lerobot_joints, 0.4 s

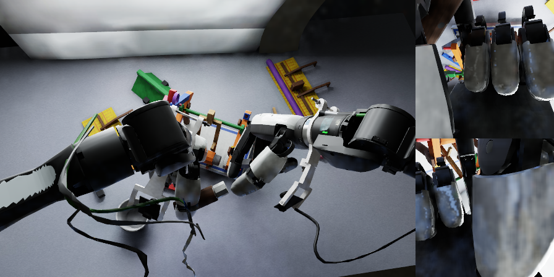R joints -11 -57 49 -9 -38 13, 331 -16 179, -41 84 -36, -72 -6 69, 33, tips 22 103 81, 26 48 87, 23 74 8, 40 72 -2, 58 70 -13. L joints 4 -74 53 18 73 5, 298 71 150, -62 -38 -68, 73 4 -68, 26, tips 35 -97 69, 36 -49 77, 15 -76 6, 30 -74 -6, 46 -72 -18. Camera 166 40 744, 40 -2 -92, -6 -100 0
{"right_j1.pos": -10.7, "right_j2.pos": -57.2, "right_j3.pos": 48.7, "right_j4.pos": -9.3, "right_j5.pos": -37.5, "right_j6.pos": 13.3, "right_grip.pos": 35, "right_thumb_x.pos": 22.3, "right_thumb_y.pos": 103.2, "right_thumb_z.pos": 80.6, "right_index_x.pos": 26.3, "right_index_y.pos": 47.6, "right_index_z.pos": 87.4, "right_middle_x.pos": 23.1, "right_middle_y.pos": 74.4, "right_middle_z.pos": 8.0, "right_ring_x.pos": 40.5, "right_ring_y.pos": 72.0, "right_ring_z.pos": -2.4, "right_little_x.pos": 57.7, "right_little_y.pos": 69.6, "right_little_z.pos": -13.0, "left_j1.pos": 4.2, "left_j2.pos": -73.9, "left_j3.pos": 52.5, "left_j4.pos": 18.3, "left_j5.pos": 73.4, "left_j6.pos": 4.7, "left_grip.pos": 27, "left_thumb_x.pos": 34.5, "left_thumb_y.pos": -97.3, "left_thumb_z.pos": 69.2, "left_index_x.pos": 36.1, "left_index_y.pos": -49.2, "left_index_z.pos": 76.7, "left_middle_x.pos": 15.0, "left_middle_y.pos": -75.9, "left_middle_z.pos": 5.8, "left_ring_x.pos": 30.1, "left_ring_y.pos": -74.2, "left_ring_z.pos": -5.6, "left_little_x.pos": 45.5, "left_little_y.pos": -72.4, "left_little_z.pos": -17.9}

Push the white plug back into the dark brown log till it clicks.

{"right_j1.pos": -11.7, "right_j2.pos": -58.8, "right_j3.pos": 48.1, "right_j4.pos": -12.1, "right_j5.pos": -37.1, "right_j6.pos": 16.7, "right_grip.pos": 41, "right_thumb_x.pos": 22.4, "right_thumb_y.pos": 102.6, "right_thumb_z.pos": 80.5, "right_index_x.pos": 26.4, "right_index_y.pos": 48.2, "right_index_z.pos": 87.1, "right_middle_x.pos": 23.1, "right_middle_y.pos": 74.4, "right_middle_z.pos": 8.0, "right_ring_x.pos": 40.5, "right_ring_y.pos": 72.0, "right_ring_z.pos": -2.4, "right_little_x.pos": 57.7, "right_little_y.pos": 69.6, "right_little_z.pos": -13.0, "left_j1.pos": 4.2, "left_j2.pos": -73.8, "left_j3.pos": 52.5, "left_j4.pos": 18.4, "left_j5.pos": 73.3, "left_j6.pos": 4.8, "left_grip.pos": 0, "left_thumb_x.pos": 34.5, "left_thumb_y.pos": -97.4, "left_thumb_z.pos": 69.2, "left_index_x.pos": 36.1, "left_index_y.pos": -49.1, "left_index_z.pos": 76.7, "left_middle_x.pos": 14.9, "left_middle_y.pos": -75.9, "left_middle_z.pos": 5.7, "left_ring_x.pos": 30.1, "left_ring_y.pos": -74.2, "left_ring_z.pos": -5.6, "left_little_x.pos": 45.5, "left_little_y.pos": -72.4, "left_little_z.pos": -17.9}
